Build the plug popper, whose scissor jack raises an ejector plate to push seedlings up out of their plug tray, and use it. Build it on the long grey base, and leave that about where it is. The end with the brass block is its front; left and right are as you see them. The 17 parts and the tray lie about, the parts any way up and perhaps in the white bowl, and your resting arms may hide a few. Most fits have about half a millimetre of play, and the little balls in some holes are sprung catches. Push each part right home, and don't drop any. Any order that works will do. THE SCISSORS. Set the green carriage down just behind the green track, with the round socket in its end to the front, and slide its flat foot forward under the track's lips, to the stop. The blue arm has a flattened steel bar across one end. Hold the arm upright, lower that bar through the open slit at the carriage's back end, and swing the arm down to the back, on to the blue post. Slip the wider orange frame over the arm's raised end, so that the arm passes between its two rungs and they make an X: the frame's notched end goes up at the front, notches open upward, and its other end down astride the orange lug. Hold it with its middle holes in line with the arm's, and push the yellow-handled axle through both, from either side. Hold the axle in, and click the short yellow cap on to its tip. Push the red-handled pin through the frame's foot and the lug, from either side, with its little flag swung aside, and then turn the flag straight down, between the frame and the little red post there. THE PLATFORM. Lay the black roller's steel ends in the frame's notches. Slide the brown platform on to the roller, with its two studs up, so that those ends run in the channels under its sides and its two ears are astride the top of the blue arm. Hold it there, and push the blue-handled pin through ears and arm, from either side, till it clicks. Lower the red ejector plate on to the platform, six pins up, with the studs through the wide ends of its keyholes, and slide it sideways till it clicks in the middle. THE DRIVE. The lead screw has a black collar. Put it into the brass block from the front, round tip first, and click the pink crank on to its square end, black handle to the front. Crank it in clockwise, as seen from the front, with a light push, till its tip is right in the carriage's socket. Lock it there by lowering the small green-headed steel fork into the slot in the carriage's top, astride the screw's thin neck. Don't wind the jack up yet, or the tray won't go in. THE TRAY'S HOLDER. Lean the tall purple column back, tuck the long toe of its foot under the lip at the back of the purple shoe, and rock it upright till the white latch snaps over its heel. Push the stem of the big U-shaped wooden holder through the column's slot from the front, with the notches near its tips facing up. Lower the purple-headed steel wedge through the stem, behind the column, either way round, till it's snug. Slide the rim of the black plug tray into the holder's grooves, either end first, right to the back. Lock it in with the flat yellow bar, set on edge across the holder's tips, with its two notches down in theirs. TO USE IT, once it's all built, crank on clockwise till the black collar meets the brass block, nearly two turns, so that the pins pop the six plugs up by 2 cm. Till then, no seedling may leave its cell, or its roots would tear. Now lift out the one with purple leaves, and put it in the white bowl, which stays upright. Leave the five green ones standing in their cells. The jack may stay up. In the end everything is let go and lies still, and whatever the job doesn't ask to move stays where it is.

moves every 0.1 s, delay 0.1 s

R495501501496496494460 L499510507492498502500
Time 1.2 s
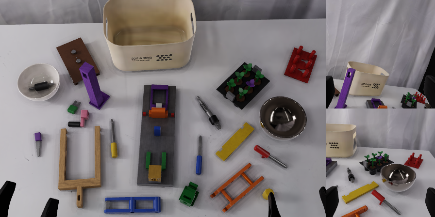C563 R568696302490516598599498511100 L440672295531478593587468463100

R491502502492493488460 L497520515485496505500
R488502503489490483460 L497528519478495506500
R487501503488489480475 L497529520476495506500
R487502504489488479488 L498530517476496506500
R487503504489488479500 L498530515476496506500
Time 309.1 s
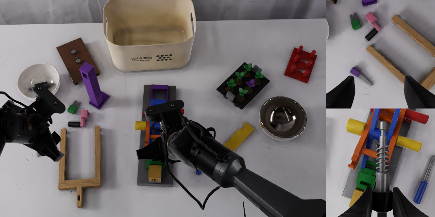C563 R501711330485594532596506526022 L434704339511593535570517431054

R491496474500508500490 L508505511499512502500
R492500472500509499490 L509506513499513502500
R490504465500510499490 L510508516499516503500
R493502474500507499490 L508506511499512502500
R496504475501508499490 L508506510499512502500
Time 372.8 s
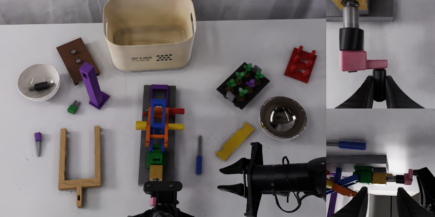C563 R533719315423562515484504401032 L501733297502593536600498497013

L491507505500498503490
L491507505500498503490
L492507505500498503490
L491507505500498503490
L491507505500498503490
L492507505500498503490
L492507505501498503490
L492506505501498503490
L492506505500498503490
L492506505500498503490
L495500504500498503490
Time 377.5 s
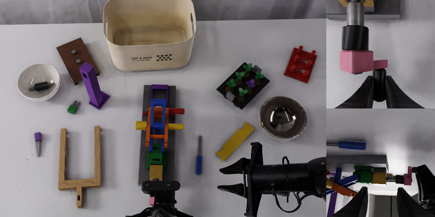C563 R533719315423562515484504401032 L499735298501594534600500498013

L494503507
L494503507
L494503507
L494503507
L494503507
L494503507
L494503507
L494503507
L494503507
L492503506502499500490
L490504506503499498490
L489505506503499499490
L489504506
L488502506
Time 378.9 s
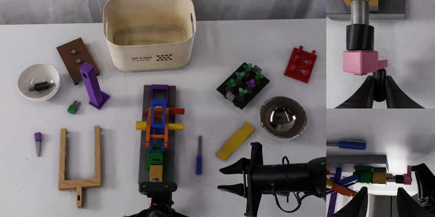C563 R533719315423562515484504401032 L498737298502593536600499497013

L486502506
L485501507
L484500507501497500490
L484499507501497500490
L485497506501497500490
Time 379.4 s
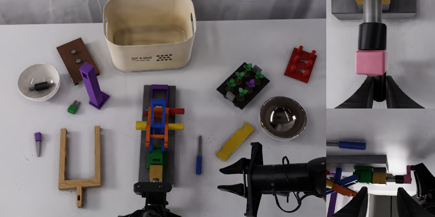C563 R533719315423562515484504401032 L495738298502593536600499496013

L486496506501497500490
L487495506501497500490
L490495506501497499490
L493496505501497499490
L495497505501497499490
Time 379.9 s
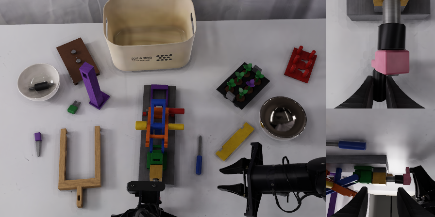C563 R533719315423562515484504401032 L491737298501593536600500496013

L496497505501497499490
L496497505501497499490
L496497505501497499490
L496497505501497499490
L496497505501497499490
L496497505501497499490
L496497505501497499490
L496497505501497499490
L496497505501497499490
L496497505501497499490
L494496504501497500490
L492495504500497501490
L490493504500497501490
L489491504500496500490
L489490504501496500490
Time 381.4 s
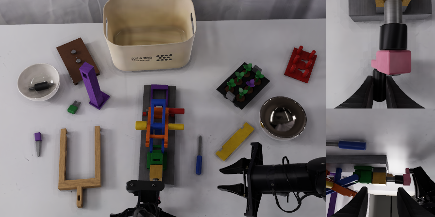C563 R533719315423562515484504401032 L490736298501594535600501495013

L490489504501496500490
L492489504501496499490
L493489504500496499490
L494488504500496498490
L495488504500496498490
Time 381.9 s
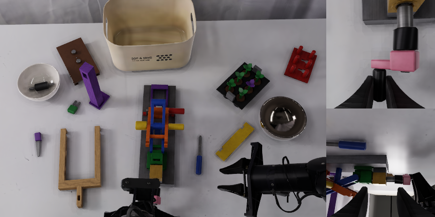C563 R533719315423562515484504401032 L487733299499594535600503495013

L497488504501496498490
L498488504501496498490
L500488503501495498490
L502487503500495498490
L503487503500495498490
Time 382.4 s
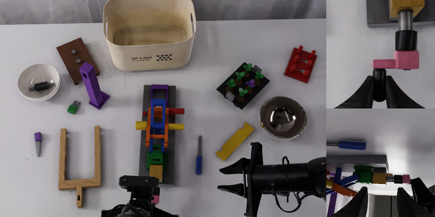C563 R533719315423562515484504401032 L487730299499594535600503494013

L504487503501496498490
L505488503501496498490
L506488503501496497490
L507489503501496497490
L509490503501497497490
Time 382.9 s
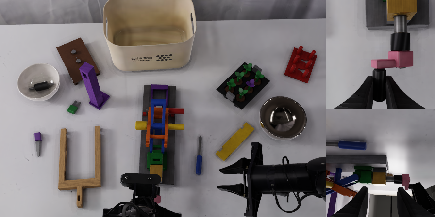C563 R533719315423562515484504401032 L488727299498594535600504496013

L510491503501497497490
L511492503501497498490
L508494503501497498490
L506497503501497499490
L506498504
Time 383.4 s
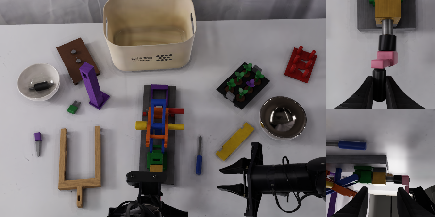C563 R533719315423562515484504401032 L492724299500594535600502496013

L505498504
L506499503
L506500503
L505500504
L503500504
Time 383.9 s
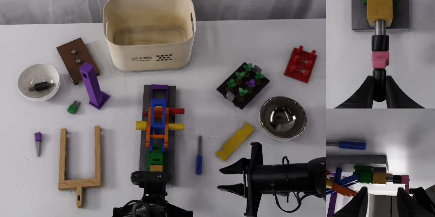C563 R533719315423562515484504401032 L494723299499594535600502496013

L501500504
L500500503
L499500504
L499500504
L499500504
L499500503
L499500503
L499500504
L499500504
L499500503
L499500503
L499500503
L499500502501498499518
L499500501501498499518
L499501501501498500514
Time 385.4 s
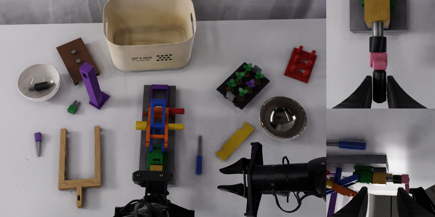C563 R533719315423562515484504401032 L495723301499593536600502497022

L499504493
L499505490497498499500
L499505489497498500500
L499506489497498500500
L499506488497498500500
L498506489497498500500
L498506488497498500500
L498506488496498500500
L499506488496498500500
L499506488497498500500
L499506488497498500500
L499506488496498500500
R500500500500500500540 L498496486496498500500
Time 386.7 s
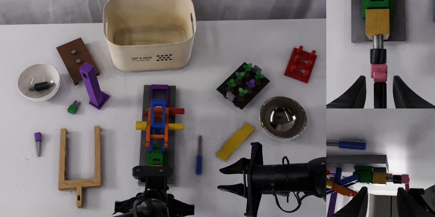C563 R533719315423562515484504401032 L495722303500592539600502496029

R500500501500500500540 L498487483496499500500
R500500500500500500538 L498483482495499500500
R500500500500500500519 L496485481495499501500
R500500500500500500507 L496491481495499501500
L495499485493501500500
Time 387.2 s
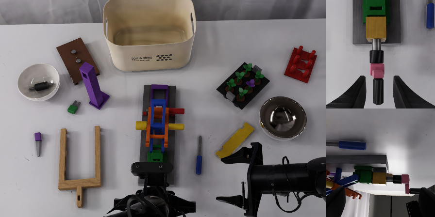C563 R533719315423562515484504401084 L495715303502592539600500497029

L495504489491503500500
L496506492490504499500
L496506494491504498500
L498506494491505497500
L500506494491505497500
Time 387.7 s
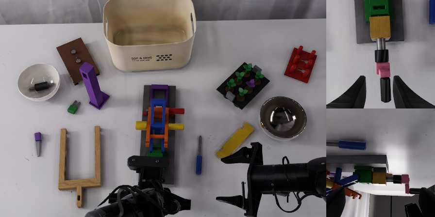C563 R533719315423562515484504401084 L493714304503594534600500491029

L501506492492503498500
L502506489494501498500
L503505487495500498500
L503505487496499499500
L502505487496499499500
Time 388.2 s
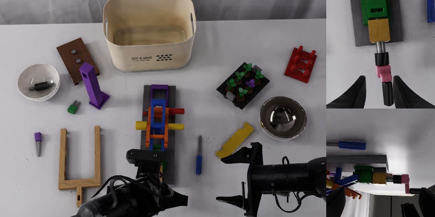C563 R533719315423562515484504401084 L492714305506595530599498487030

L502506487496499499500
L502506487496499499500
L502506487496499499500
L502505487496499499500
L502506487496499499500
L502506487496499499500
L502506487495499499500
L502505487496499499500
L502506487496499499500
L500504500493505495506
L498503513491511490506
L495502524493513487500
L496500527497513486500
L498500524499511487500
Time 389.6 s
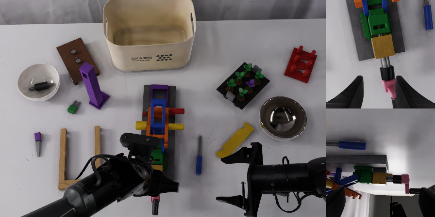C563 R533719315423562515484504401084 L489714314517595526597489477035

L495502523501509489500
L492504524502507490500
L491506526502506491500
L488509526503505492500
L486510526504503493500
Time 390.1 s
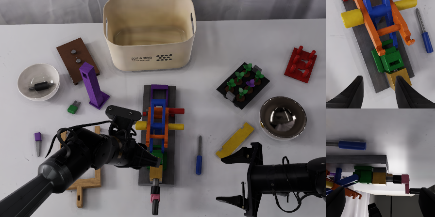C563 R533719315423562515484504401084 L483712330532590530591480463035

L486509526505502493500
L483511524504501495500
L481513523504500496500
L480514522504499497500
L478515521504498498500
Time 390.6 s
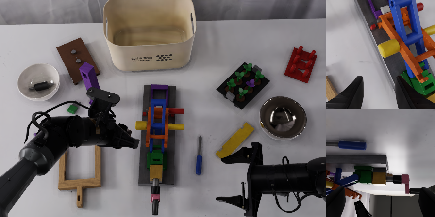C563 R533719315423562515484504401084 L473713344537585539588481457035

L477516520504497498500
L476516519503497498500
L474517517503497499500
L473518516503496500500
L473517516503496500500
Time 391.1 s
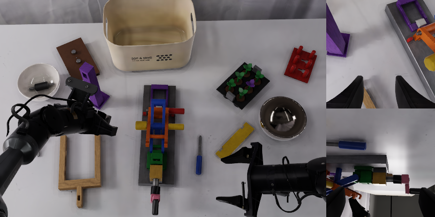C563 R533719315423562515484504401084 L459717355534581548589488457035

L472519514503495501500
L471519512502495501500
L472518510502495501500
L483516504500496499500
L487515501499496499500
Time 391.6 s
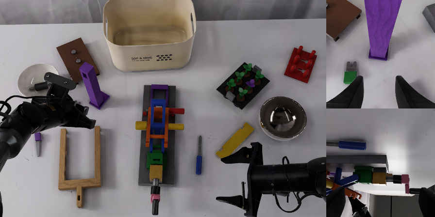C563 R533719315423562515484504401084 L444721363527579555591497459035

L490515498498496499500
L490515498498496499500
L492514497498496498500
L495513496498496497500
L498512496497497497500
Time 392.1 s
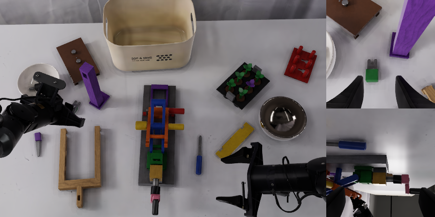C563 R533719315423562515484504401084 L437723365523578558592502461035

L499512495497497497500
L500512495497497497500
L500511496498497497500
L501511496498496497500
L503510496497497496500
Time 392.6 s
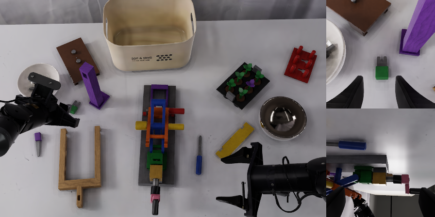C563 R533719315423562515484504401084 L433724366521578559592504461035

L505509494497497496500
L507509493497497496500
L509508493497498496500
L509508493497497496500
L510508493496497495500
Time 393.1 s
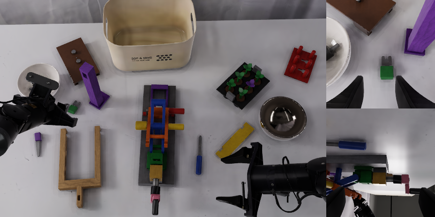C563 R533719315423562515484504401084 L432725366520578560592505462035

L510508493496497495500
L510508493497498495500
L510508493497498496500
L510508493497498496500
L510508493496498495500
L510508493496498496500
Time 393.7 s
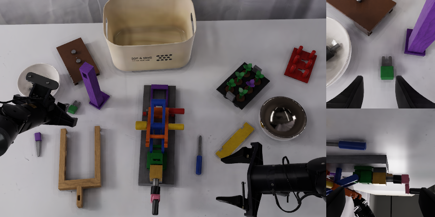C563 R533719315423562515484504401084 L432725366520578560593505462035

L510508493497498496500
L508506495498498497500
L503502499499500499500
L501500500500500499500
hold
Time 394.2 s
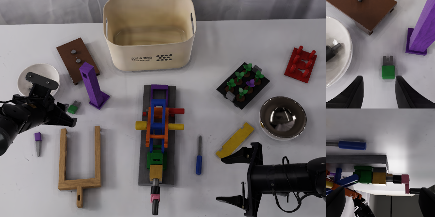C563 R533719315423562515484504401084 L431724366519578560592506462035

L505502497499499497500
L509503496498499496500
L510504496498498496500
L510504496498498496500
L510504496498498496500
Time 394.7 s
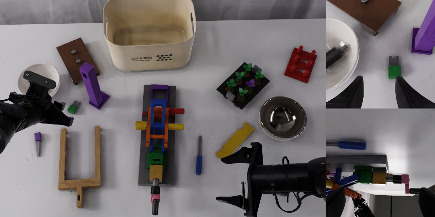C563 R533719315423562515484504401084 L429724367518577561592509461035

L510504496498498496500
L510503496498498496500
L510503496498498496500
L510503496498498495500
L510503497498498495500
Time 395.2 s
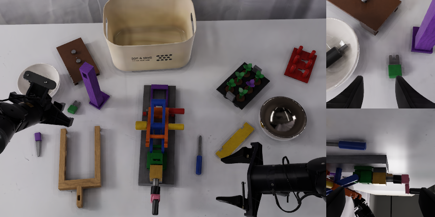C563 R533719315423562515484504401084 L429724367518578560591509460035

L510503497498498495500
L510503497498498495500
L511504496498498495500
L510504495498498495500
L513506494497498494500
L515508492496497493500
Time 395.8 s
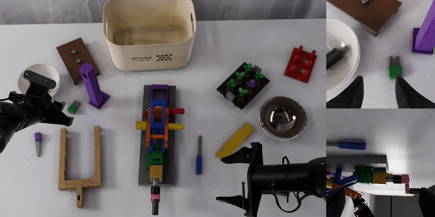C563 R533719315423562515484504401084 L429724367518577561591509461035

L517509491496497493500
L519511489495497492500
L519512488494497492500
L519512488495498492500
L517511489495498493500
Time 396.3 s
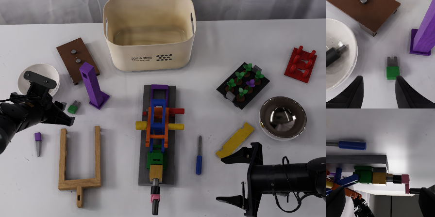C563 R533719315423562515484504401084 L430724367519577561592507462035

L516511489495498494500
L515510490495499494500
L515510490496499495500
L514510490496499495500
L514510490496499495500
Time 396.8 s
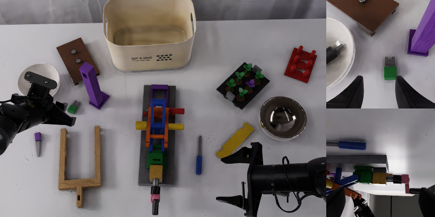C563 R533719315423562515484504401084 L431724367520577560593506463035

L514509491496499495500
L514509491496499495500
L514509491496498495500
L514509491496498495500
L514509491496499495500
L513509491496499495500
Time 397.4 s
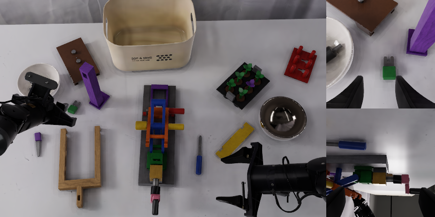C563 R533719315423562515484504401084 L431724366520577560592506462035

L512509491496499495500
L513509491496498495500
L513509491496498495500
L513509491496498495500
L512509491496499495500
L512509491496499495500
L513509491496499495500
L514509491496498495500
L514509491496498495500
L513509491496498495500
L512509491496498495500
L513509491496499495500
L512509491496499495500
L513509491496499495500
L513509491496498495500
L514509491496498495500
L513509491496498495500
L512509491496498495500
L512509491496498495500
L512509491496499495500
L513509491496499495500
L513509491496499495500
L514509491496498495500
L513509491496498495500
L513509491496498495500
L512509491496499495500
L512509491496498495500
L513509491496498495500
L513509491496498495500
L513509491496499495500
L512509491496498495500
L512509491496498495500
L513509491496498495500
L513509491496499495500
L512509491496498495500
L512509491496498495500
L513509491496498495500
L513509491496499495500
L512509491496499495500
L512509491496499495500
L513509491496498495500
L514509491496498494500
L514509491496498494500
L513509491496499495500
L513509491496499495500
L513510490495499495500
L513510490495499495500
L513509490496499495500
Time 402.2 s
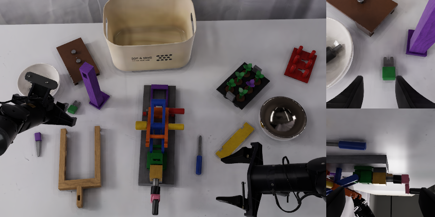C563 R533719315423562515484504401084 L431724366520577560592505462035

L514509491496499495500
L514509491496499495500
L514509491496499495500
L513509491496499495500
L513509491496498495500
L513509491496498495500
L513509491496498495500
L512509491496499495500
L513509491496499495500
L513509491496499495500
L513509491496498495500
L513509491496498495500
L513509491496498495500
L513509491496499495500
L512509491496499495500
L511507493496499496500
L510506494497499496500
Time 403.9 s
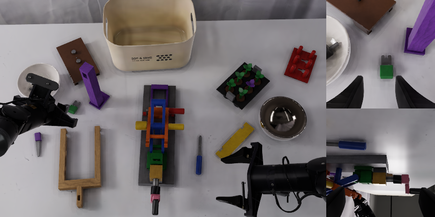C563 R533719315423562515484504401084 L432725366520578560593504463035

L510506494497499496500
L509506494497499496500
L509506494497499496500
L509506494497499496500
L509506494497499496500
L509506494497499496500
L509506494497499496500
L509506494497499496500
L508505495497500497500
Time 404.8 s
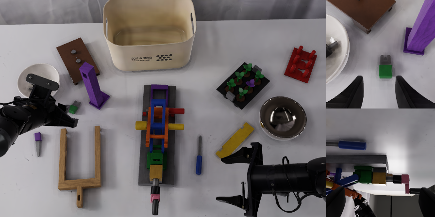C563 R533719315423562515484504401084 L432725365521578559593503463035

L506504496
L503502498
L502501498
L502501498
L501501499
L501501499
L501501499
L501501499
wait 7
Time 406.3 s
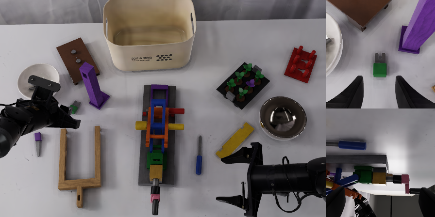C563 R533719315423562515484504401084 L434726365522578558593500464035

hold
L503511505
L504519509
L505522512
L503516515
L501510516504499500500
L499507515504499500500
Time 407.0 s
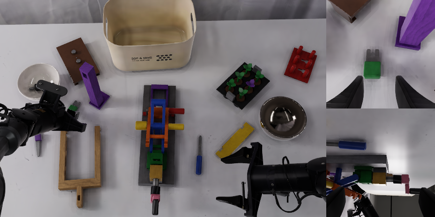C563 R533719315423562515484504401084 L436735366525580555593497463035

L499505513503499501500
L499503512503499501500
L499503511503499501500
L499503511503500501500
L499503511
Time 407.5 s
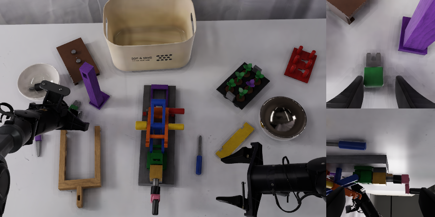C563 R533719315423562515484504401084 L437739368525579556593497463035

L498501510
L498499508
L497497507
L497496506
L497496506
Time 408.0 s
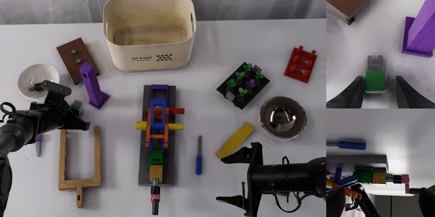C563 R533719315423562515484504401084 L437741370525579556593498462035

L497496506
L497496506
L497496506
L497496505
L498497504
L498497504
L498497504
